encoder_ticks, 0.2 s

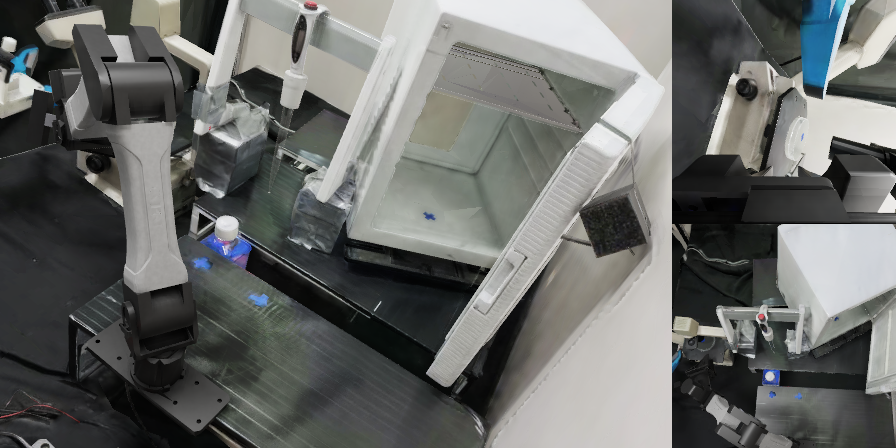R joints 65 120 63 23 33 -72, 325 387 53, 79 39 -47, 40 25 88, 38. Camera -374 -297 685, 75 26 -60, 51 -82 27
2782,3412,2767,2304,2422,1230,38

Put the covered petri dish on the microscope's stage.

2821,3325,2689,2334,2477,1237,42
